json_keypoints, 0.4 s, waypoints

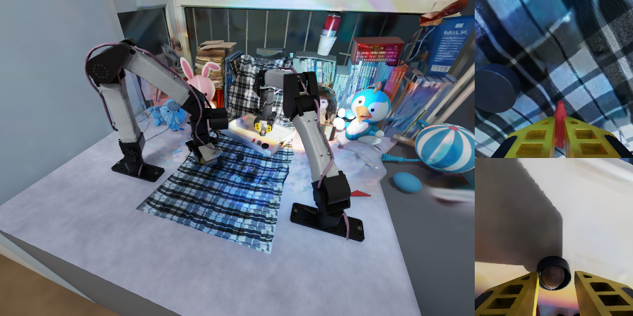R 394 -53 28, -1 0 -100, -1 -100 0, 30. L 121 118 14, 0 0 -100, -80 59 0, 7. Camera -417 -215 532, 73 26 -63, 33 -94 -1
{"right": {"points": [395.6, -53.1, 147.6, 394.4, -28.0, 27.6, 393.7, -78.5, 27.7]}, "left": {"points": [120.3, 117.8, 133.8, 110.0, 125.7, 13.7, 131.4, 109.9, 13.8]}}

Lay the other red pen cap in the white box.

{"right": {"points": [396.3, -52.5, 151.6, 394.3, -28.3, 31.5, 393.8, -78.2, 31.8]}, "left": {"points": [120.2, 117.9, 135.8, 112.7, 123.8, 15.7, 128.7, 111.9, 15.8]}}
